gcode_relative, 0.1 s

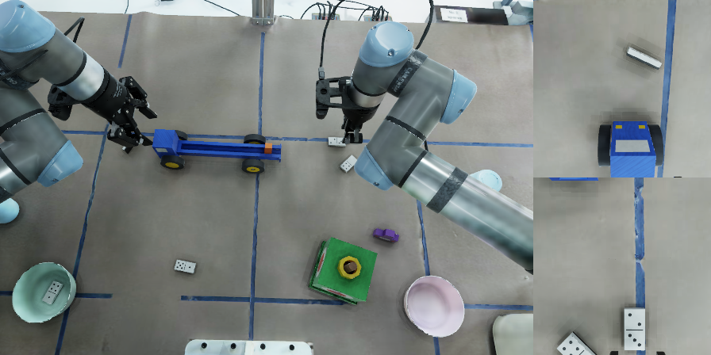R 594 -218 54, 0 -2 -100, 100 -2 0, 35. L 551 234 131, -2 -34 -94, 100 -1 -2, 63. Camera 195 -22 807, 35 0 -94, 2 -100 1

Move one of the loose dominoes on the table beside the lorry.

T1 G91 G1 X0.0 Y0.0 Z0.0 A0.0 B0.0 C0.0 S33.8
T2 G91 G1 X0.0 Y0.0 Z0.0 A0.0 B0.0 C0.0 S62.3
